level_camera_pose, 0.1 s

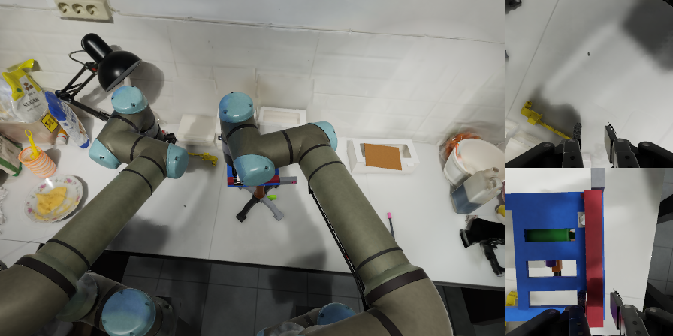R -28 758 474, -1 100 6, 5 6 -100, 29. L -291 805 590, -2 98 19, -92 6 -40, 27. Camera 1053, 1 83 56, 100 -2 0
R493689368499600506505506400029 L427701398498598519408506460027

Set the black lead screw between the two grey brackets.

R493682368499600506505506400035 L427701398498598519408506460028
